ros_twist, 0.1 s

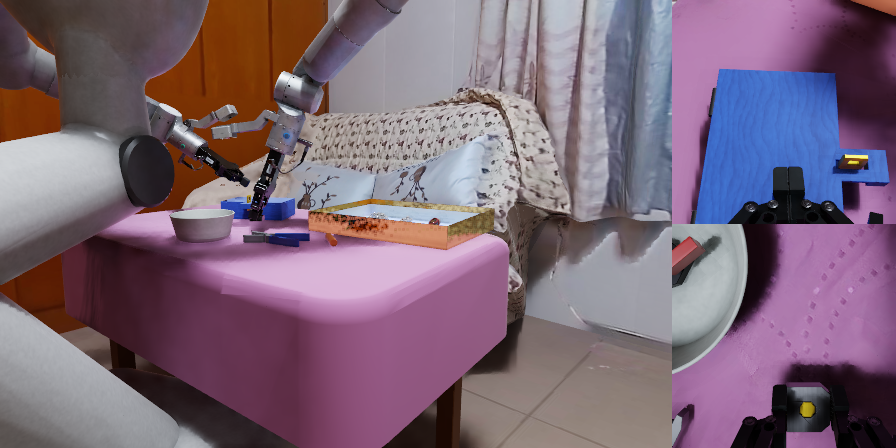R 306 -71 41, -10 36 -93, 96 27 0, 24. L 458 51 87, 14 -82 -56, -99 -16 -1, 0. Camera -518 -566 180, 92 35 -17, 36 -93 -1

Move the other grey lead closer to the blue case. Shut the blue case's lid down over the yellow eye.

right_twist: {linear: {x: 0.027, y: 0.023, z: 0.000}, angular: {x: 0.01, y: -0.01, z: -0.73}}
right_gripper: {position: 0.000}
left_twist: {linear: {x: -0.029, y: 0.002, z: -0.072}, angular: {x: 0.00, y: 0.00, z: 0.00}}
left_gripper: {position: 0.000}
